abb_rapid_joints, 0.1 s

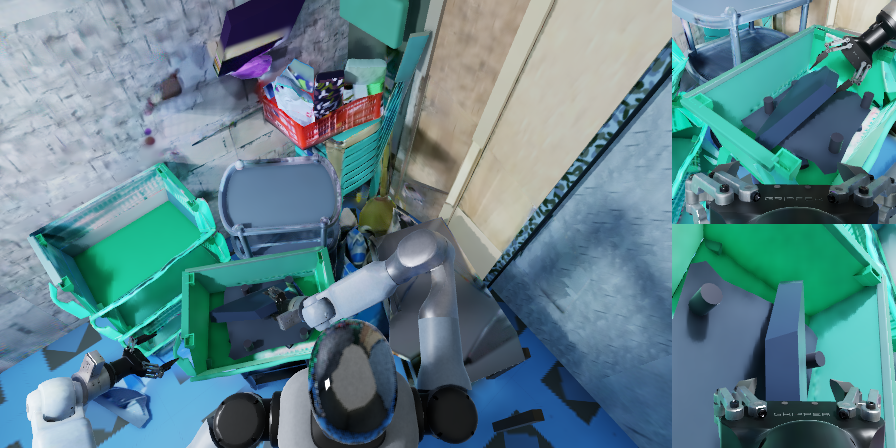R joints -136 -88 83 108 63 -27 20, 392 232 198, 37 60 -70, 72 29 63, 80. L joints 140 -45 -107 -103 -45 7 74, 230 495 302, 57 -51 -64, -67 -75 0, 103. Camera -104 39 1430, 55 -3 -83, -3 -100 2
T_ROB_R: MoveAbsJ [-136.2,-88.0,82.8,108.3,63.2,-26.9,20.0], vmax, fine, tool0;
T_ROB_R: g_MoveTo 80.2;
T_ROB_L: MoveAbsJ [139.6,-45.2,-107.5,-102.5,-44.5,7.1,73.7], vmax, fine, tool0;
T_ROB_L: g_MoveTo 103.4;

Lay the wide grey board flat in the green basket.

T_ROB_R: MoveAbsJ [-139.2,-86.3,83.0,110.6,61.2,-29.4,21.4], vmax, fine, tool0;
T_ROB_R: g_MoveTo 86.8;
